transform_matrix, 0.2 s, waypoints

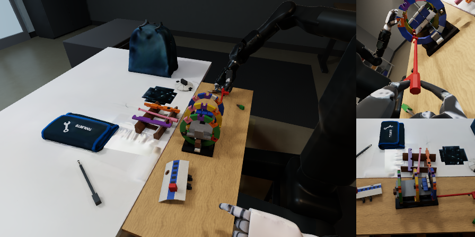R 416 -218 69, -28 94 -19, 68 6 -73, 14, tips 9 94 175, 10 130 186, -6 89 119, -24 94 123, -44 99 121. L 299 366 146, 79 -36 -49, 61 39 69, 24, tips -13 103 175, -12 150 179, 3 103 116, 23 104 115, 41 111 118. Camera 312 608 570, 28 -72 -63, -93 -36 0
right matrix: 0.681 0.676 -0.282 0.416 0.334 0.056 0.941 -0.218 0.652 -0.735 -0.187 0.069; gripper: 0.014; thumb: 0.009 0.094 0.175; index: 0.010 0.130 0.186; middle: -0.006 0.089 0.119; ring: -0.024 0.094 0.123; little: -0.044 0.099 0.121
left matrix: 0.057 0.606 0.793 0.299 0.847 0.391 -0.360 0.366 -0.528 0.692 -0.491 0.146; gripper: 0.024; thumb: -0.013 0.103 0.175; index: -0.012 0.150 0.179; middle: 0.003 0.103 0.116; ring: 0.023 0.104 0.115; little: 0.041 0.111 0.118

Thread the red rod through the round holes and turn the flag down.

right matrix: 0.683 0.675 -0.280 0.414 0.333 0.054 0.941 -0.218 0.651 -0.736 -0.188 0.070; gripper: 0.000
left matrix: 0.057 0.609 0.791 0.299 0.847 0.390 -0.360 0.366 -0.528 0.691 -0.494 0.146; gripper: 0.028
